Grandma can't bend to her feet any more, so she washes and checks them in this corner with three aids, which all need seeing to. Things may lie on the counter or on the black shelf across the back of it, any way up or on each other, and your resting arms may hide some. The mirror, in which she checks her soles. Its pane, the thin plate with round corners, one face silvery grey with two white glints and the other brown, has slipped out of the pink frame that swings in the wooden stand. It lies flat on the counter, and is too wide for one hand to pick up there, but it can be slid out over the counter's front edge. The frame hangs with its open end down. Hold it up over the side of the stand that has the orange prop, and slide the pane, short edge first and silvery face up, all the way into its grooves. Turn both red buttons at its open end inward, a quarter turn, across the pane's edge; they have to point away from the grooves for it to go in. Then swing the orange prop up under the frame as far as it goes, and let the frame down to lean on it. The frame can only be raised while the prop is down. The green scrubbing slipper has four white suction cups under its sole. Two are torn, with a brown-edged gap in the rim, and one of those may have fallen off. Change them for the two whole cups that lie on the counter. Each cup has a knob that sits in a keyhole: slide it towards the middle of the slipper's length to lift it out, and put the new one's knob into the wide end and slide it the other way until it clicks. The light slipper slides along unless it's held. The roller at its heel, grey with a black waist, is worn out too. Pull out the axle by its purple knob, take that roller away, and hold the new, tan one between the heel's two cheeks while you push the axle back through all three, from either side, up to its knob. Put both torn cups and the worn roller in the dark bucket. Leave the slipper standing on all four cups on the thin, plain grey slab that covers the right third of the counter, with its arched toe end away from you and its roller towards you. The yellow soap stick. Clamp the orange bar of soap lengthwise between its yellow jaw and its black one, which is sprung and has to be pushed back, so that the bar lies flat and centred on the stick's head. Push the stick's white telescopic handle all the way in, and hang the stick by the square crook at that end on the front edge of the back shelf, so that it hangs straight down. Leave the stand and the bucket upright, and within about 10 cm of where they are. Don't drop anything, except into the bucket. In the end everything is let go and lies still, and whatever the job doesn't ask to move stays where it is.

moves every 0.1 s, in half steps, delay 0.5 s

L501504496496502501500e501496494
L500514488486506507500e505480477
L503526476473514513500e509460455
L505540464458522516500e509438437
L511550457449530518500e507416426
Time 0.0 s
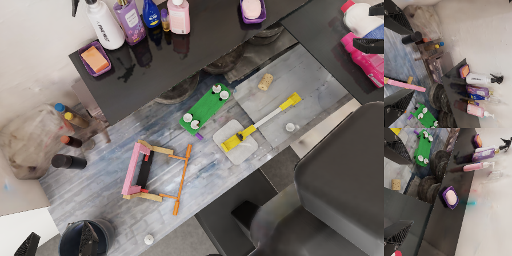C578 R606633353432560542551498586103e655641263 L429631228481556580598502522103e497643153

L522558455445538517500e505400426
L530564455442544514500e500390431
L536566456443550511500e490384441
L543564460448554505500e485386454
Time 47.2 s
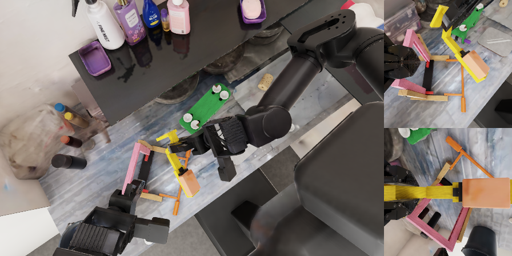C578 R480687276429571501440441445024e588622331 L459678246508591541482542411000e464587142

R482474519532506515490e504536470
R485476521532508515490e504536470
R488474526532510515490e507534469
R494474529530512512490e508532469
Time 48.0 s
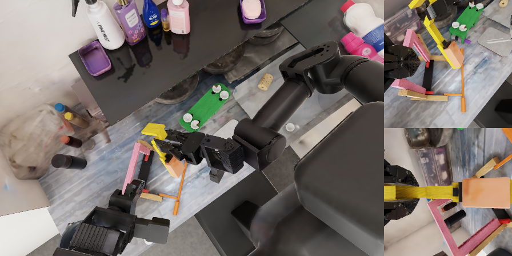C578 R471676282416545530452463420024e589637320 L459678246508591541482542411000e464587142

R512470531527518510490e508524471
R514472530525520509490e506522471
R517472526523518509490e506520473
R519472524521518508490e507518477
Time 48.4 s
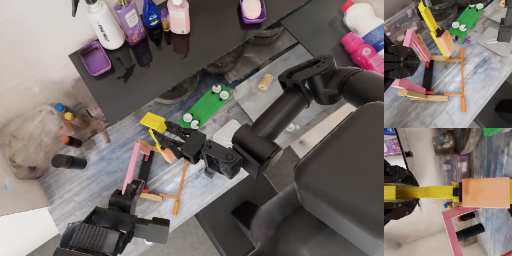C578 R470668289417527548446479419024e590643313 L459678246508591541482542411000e464587142

R520474523519518508490e507516477
R519476518517516508490e506514479
R521480517517514506490e506512481
R519482516515514505490e506510483
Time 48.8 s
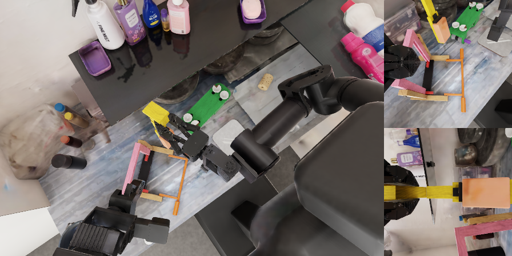C578 R473662295422512561438489422024e591647309 L459678246508591541482542411000e464587142

R518484514511512504490e505510485
R514486509509510504490e505508487
R512488509508508502490e502506490
R509492506506506501490e502504492
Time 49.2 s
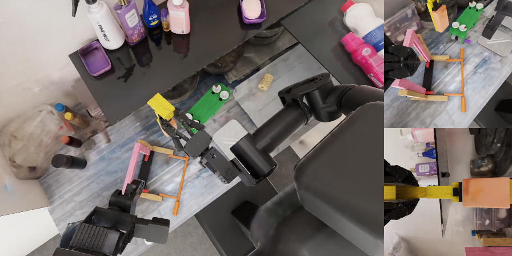C578 R477656300430497571429496429024e592650304 L459678246508591541482542411000e464587142

R505492503e501502494
R502498502e499502496
R502498502
hold
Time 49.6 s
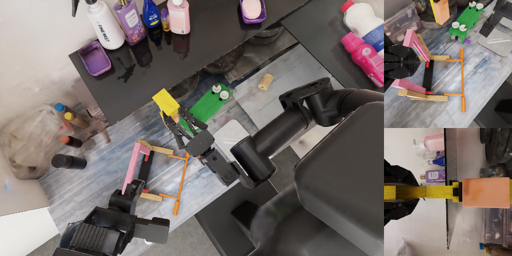C578 R480653301434490575425499434024e593651302 L459678246508591541482542411000e464587142

hold
hold
hold
hold
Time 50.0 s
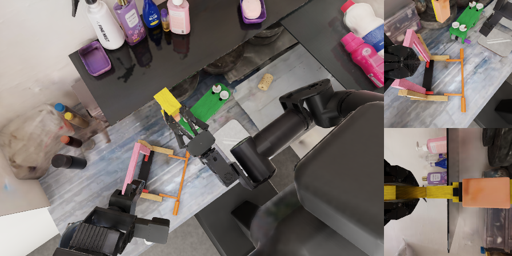C578 R481652302436489576424500435024e593652301 L459678246508591541482542411000e464587142

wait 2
R495512503e497502495
R483542513e490506488
R472576525e486508479
R475594532e483510474
R481588531e483508474
R490560520e488506481
R496524507e494502491
R498504502
hold
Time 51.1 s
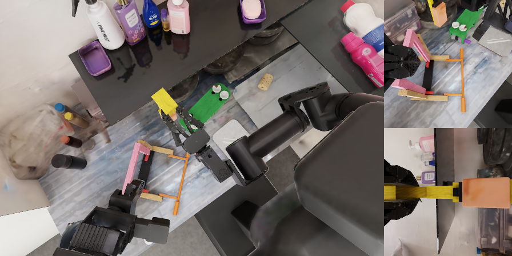C578 R477662305436488576424499435024e592653299 L459678246508591541482542411000e464587142

hold
hold
R492502509
R484506517
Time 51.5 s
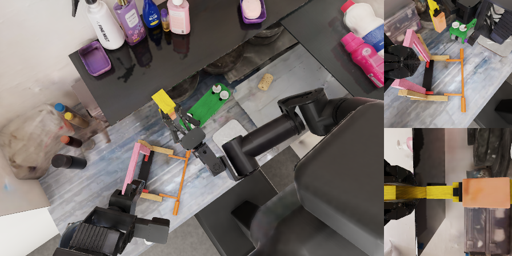C578 R476672309436489576423500436024e590654295 L459678246508591541482542411000e464587142

R481508523
R481506523
R483506523
R483506523
R486510518
R489510512
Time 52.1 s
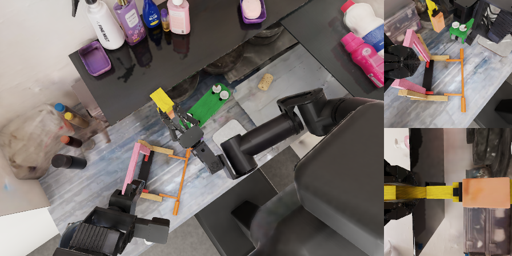C578 R474673311436489576424500435024e589654295 L459678246508591541482542411000e464587142

R494512509
R494514507
R497510504500500500529
R500506500498500500529
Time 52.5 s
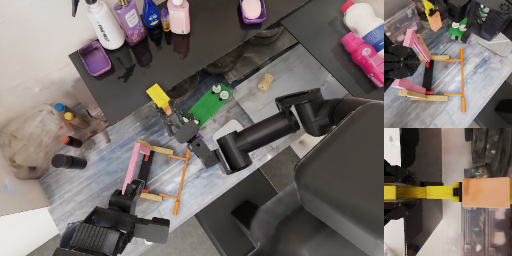C578 R470674315436489576424500435024e586653295 L459678246508591541482542411000e464587142

R502504498498500498526
R502504500500500498511
R502506500
R502506500
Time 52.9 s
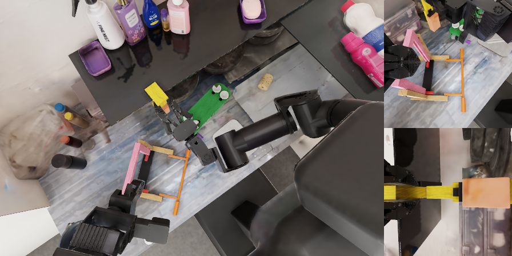C578 R469676316436488576424500435025e585653294 L459678246508591541482542411000e464587142

R502504500
R502504500
R508504491
R515504485
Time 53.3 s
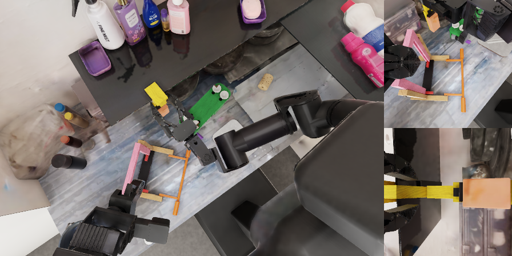C578 R469676316436488576424500435051e585653294 L459678246508591541482542411000e464587142

R516506481
R516508483e503498505
R514508482e501498506
R511504486
R510504490
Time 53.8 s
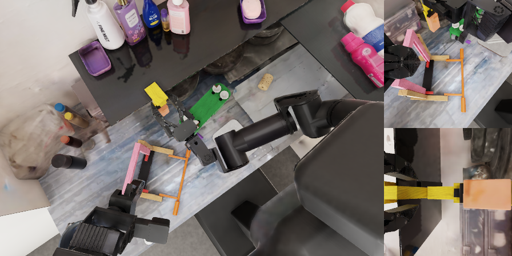C578 R469676316436488576424499436051e585653294 L459678246508591541482542411000e464587142

R510504490
R510506490
R510506490
R510508490
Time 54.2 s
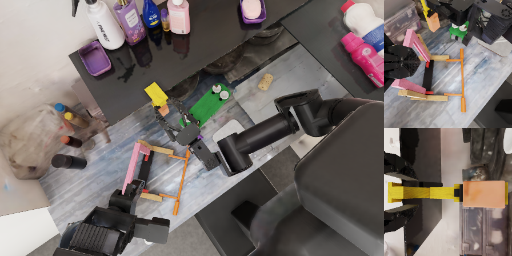C578 R472676312436488576423500436051e586653295 L459678246508591541482542411000e464587142

R508508489
R508508491
R508506493
R508506493
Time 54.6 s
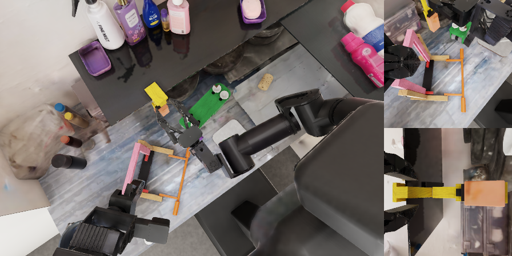C578 R473676311436488576424499435051e587653295 L459678246508591541482542411000e464587142

R508506493
R508508493
R507508495
R505508495
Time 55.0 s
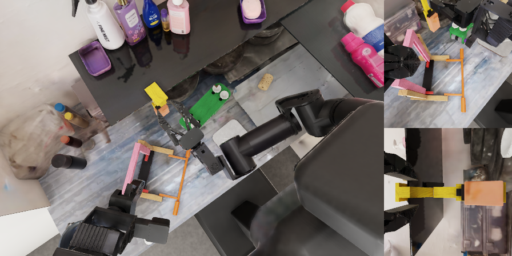C578 R475676309436488576424499435051e588654295 L459678246508591541482542411000e464587142

R505506495
R508506493
R508506493
R508508493
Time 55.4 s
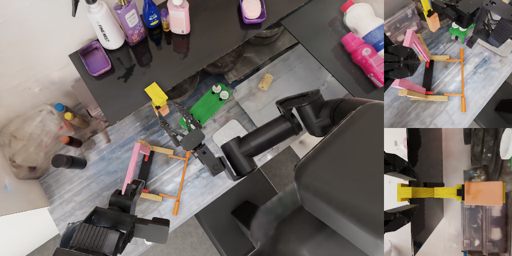C578 R475675309436488576424499435051e588654295 L459678246508591541482542411000e464587142

R505506495
R505506495
R507506495
R505508495
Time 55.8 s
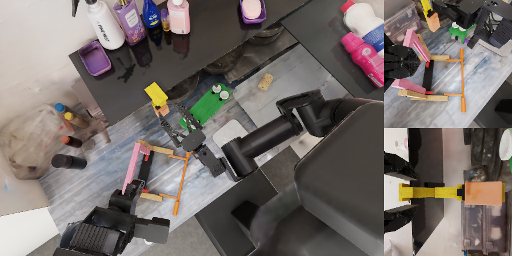C578 R476675308436488576424499435051e589654294 L459678246508591541482542411000e464587142

R505508497
R502508498
R502506498
R502506498
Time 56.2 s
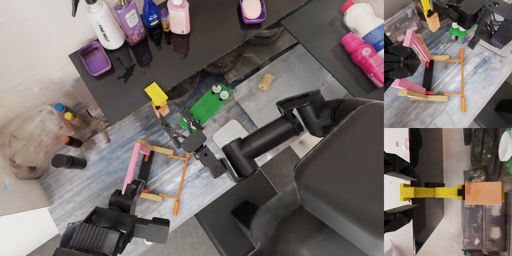C578 R477675307436488576424499435051e589654294 L459678246508591541482542411000e464587142

R502506498
R502506498
R502506498
R502506498
R502504498
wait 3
R498504498498500500500e500500498
R493512492494496499500e500500500
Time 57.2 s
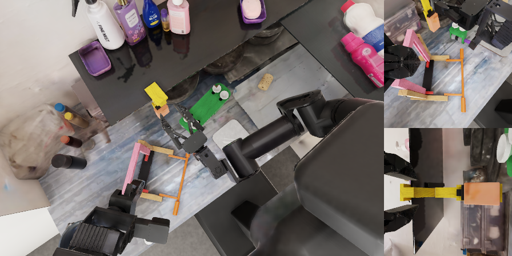C578 R477676307436488576424500435051e589654294 L459678246508591541482542411000e464587142

R487520483488488498500e504500503
R481528474485482495500e505498505
R479536465481478494500e507498508
R475540454475474495500e507498508
R475544444470472496500e508498510
R479544434466468497500e510496512
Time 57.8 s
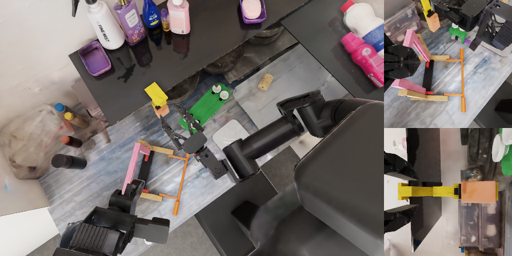C578 R476678305434491575425499434051e590654294 L459678246508591541482542411000e464587142

R483544425464466497500e513496515
R490540418462466498500e513496515
R496534411457466501500e515494515
R502526411454466503500e517494516
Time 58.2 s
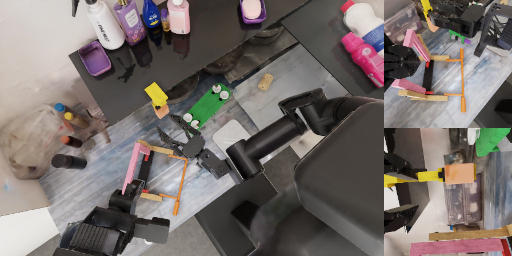C578 R472687297422506563437490423051e591654296 L459678246508591541482542411000e464587142

R510516414452470504500e517494518
R517504420450474506500e517492518
R521496427449476508500e519492518
R525490438451482510500e519492518
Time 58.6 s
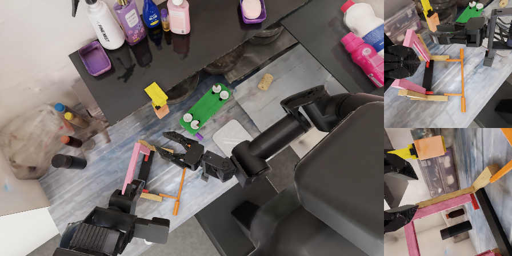C578 R468696280410523537457468416051e594653298 L459678246508591541482542411000e464587142

R530484453453486511500e519492516
R532480464453490511500e519492516
R534478483455496511500e519490518
R534480493459500512500e517492516
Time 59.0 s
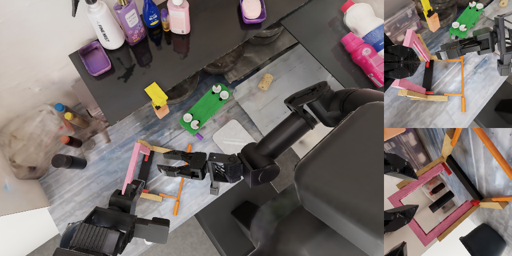C578 R471700262404528508476437426051e597652301 L459678246508591541482542411000e464587142

R536484505461504510500e518492514
R536486516465508509500e518492514
R534490523470510508500e516492513
R535494528474510507500e514492513
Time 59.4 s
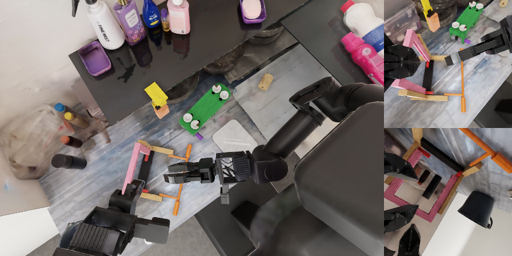C578 R477697253403520490487413452051e601651304 L459678246508591541482542411000e464587142

R535496530478512506500e514492513
R533500529483512505500e512492511
R531502527487512503500e511494508
R527502526489510502500e511494508
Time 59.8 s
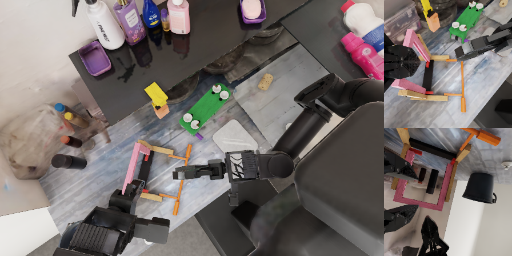C578 R484694254401510489493403479051e605649307 L459678246508591541482542411000e464587142

R522502521491508502500e509494506
R517500518496506501500e505496505
R510500510e502498502
R503498507e500498502
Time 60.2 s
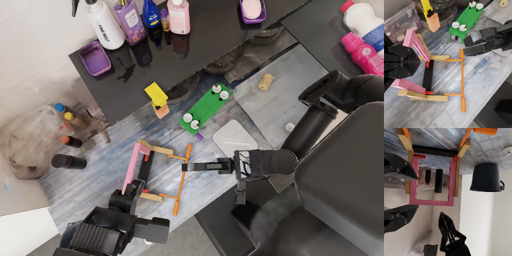C578 R491693260400505497495400495051e608648309 L459678246508591541482542411000e464587142

R499500506
hold
hold
hold
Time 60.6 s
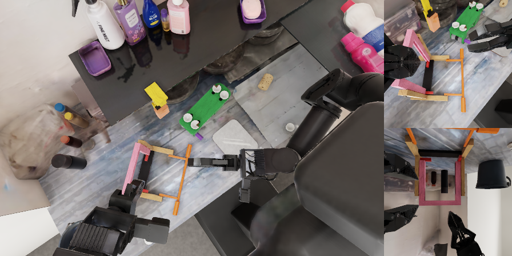C578 R495694263400504502496400501051e609647310 L459678246508591541482542411000e464587142

hold
L498512500
L498524502
L498532500
L500522498
L492520500
L483520503
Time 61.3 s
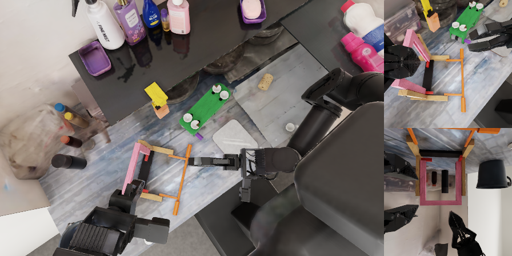C578 R495694264400504502496400500051e609646311 L459678246508591541482542411000e464587142

L483520503
L481512504
L474506505
L470500508
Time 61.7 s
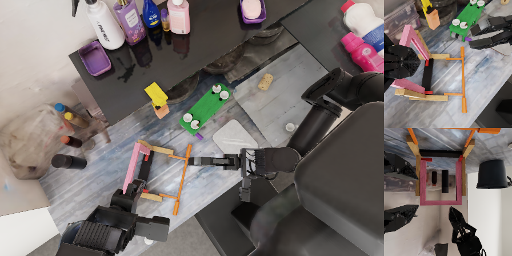C578 R495694264400504502496400500051e609646311 L458683246508591542482542411000e462587144

L478498508
L478500508
L476502507
L472504506
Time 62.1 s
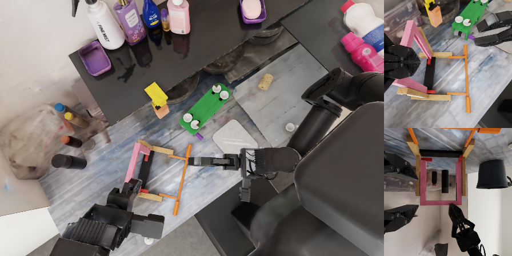C578 R495694264400504502496400500051e609646311 L455685247508591541482542411000e460588146

L476504507
L478506506
L481508504
L483508505
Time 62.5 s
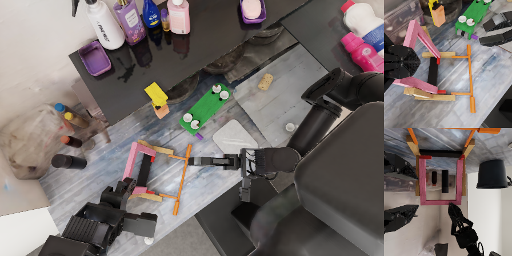C578 R495694264400504502496400500051e609646311 L451685248508591541482542411000e458588148

L485510505
L487510503
L489508502
L492506500
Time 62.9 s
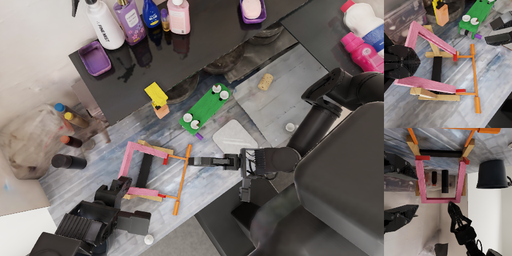C578 R495694264400504502496400500051e609646311 L447686248508591541482542411000e456589149

L494508501
L494510501
L494510501
L496510501
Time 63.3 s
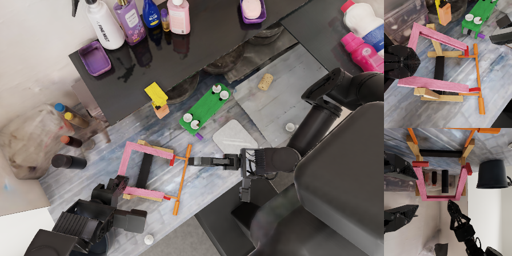C578 R495694264400504502496400500051e609646311 L444688249508591541482542411000e455589151

L496510499
L498508500
L498508500
L498508500
